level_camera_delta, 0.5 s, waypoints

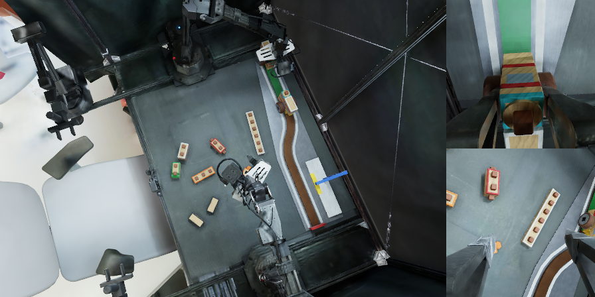R 74 1070 157, -24 73 64, 59 -41 69, 61. L 210 1275 643, -1 100 3, -94 0 -35, 31. Camera 1349, 1 98 20, 100 -1 0

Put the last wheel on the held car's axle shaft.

R500501500501500499501 L500508500500499500469
